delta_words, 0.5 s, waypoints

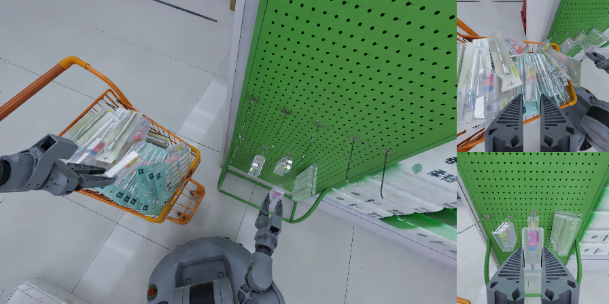R 273 835 153, 36 42 83, 92 -1 -40, 46. L -347 593 174, 28 92 26, 81 -8 -59, 46. Base. Camera 1431, 7 91 42, 100 -8 0

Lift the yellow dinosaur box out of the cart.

R right 4 down 5 away 9 close 46 L right 7 down 16 away 15 tipaway 1 tipright 1 close 44 B500500500
